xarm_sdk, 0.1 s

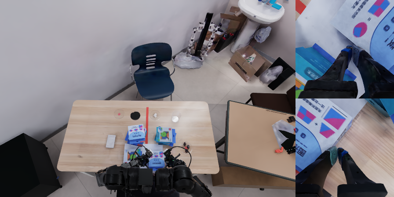R 177 -124 39, 39 38 -84, 63 -78 -5, 0. L 176 12 37, 34 -36 -87, -76 -65 -3, 0. Camera -87 3 1370, 50 1 -86, 1 -100 0
right.set_servo_cartesian([176.5, -124.4, 39.5, -176.3, -32.8, 37.0])
right.set_gripper_position(0)
left.set_servo_cartesian([175.9, 12.3, 36.5, -178.0, -30.1, -50.5])
left.set_gripper_position(0)

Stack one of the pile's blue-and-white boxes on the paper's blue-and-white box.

right.set_servo_cartesian([175.8, -113.6, 37.4, -173.8, -35.1, 35.1])
left.set_servo_cartesian([180.2, 5.1, 35.2, -179.7, -31.9, -51.8])
